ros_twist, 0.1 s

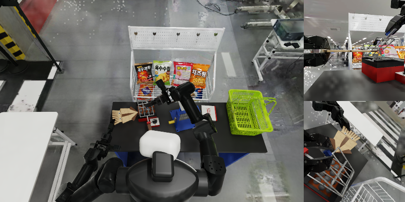R 532 100 213, 4 75 -66, 73 -47 -49, 19. L 441 341 127, 97 -25 0, 0 0 -100, 5. Camera -124 31 1322, 53 2 -85, 3 -100 -1

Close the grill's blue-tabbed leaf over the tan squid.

right_twist: {linear: {x: 0.000, y: 0.000, z: 0.000}, angular: {x: 0.00, y: 0.00, z: 0.00}}
right_gripper: {position: 0.014}
left_twist: {linear: {x: 0.034, y: -0.075, z: -0.016}, angular: {x: 0.00, y: 0.00, z: 0.00}}
left_gripper: {position: 0.000}
